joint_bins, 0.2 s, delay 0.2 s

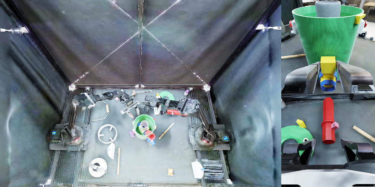R joints -29 33 -2 -15 99 -19, 205 -202 58, -7 -68 -73, -99 11 -1, 59. L joints 41 29 10 -75 84 129, 107 21 138, -80 -54 -27, -56 83 0, 25. Camera -248 10 1228, 45 -1 -89, 0 -100 1

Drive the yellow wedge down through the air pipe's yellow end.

128 128 128 128 128 128 245 128 131 129 128 127 131 2
